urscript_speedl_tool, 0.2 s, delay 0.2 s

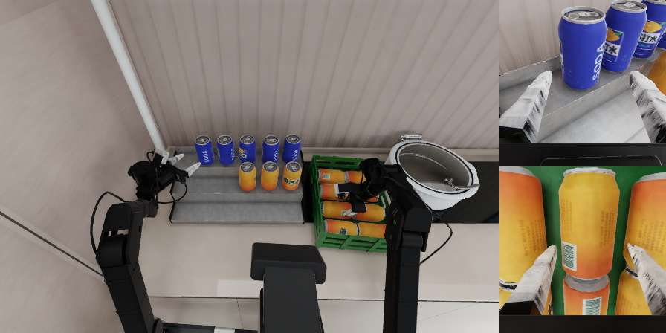R 359 755 472, -33 93 15, 9 -13 99, 76. L -227 598 564, 58 8 81, 81 -6 -58, 80. Camera 843, 0 75 67, 100 1 0

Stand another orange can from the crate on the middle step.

speedl(in_tool([-0.025, -0.004, 0.062, 0.08, -0.02, 0.03]), a=5) # right
rq_move(73) # right
speedl(in_tool([-0.109, 0.256, 0.072, -0.13, -0.28, -1.01]), a=5) # left
rq_move(27) # left
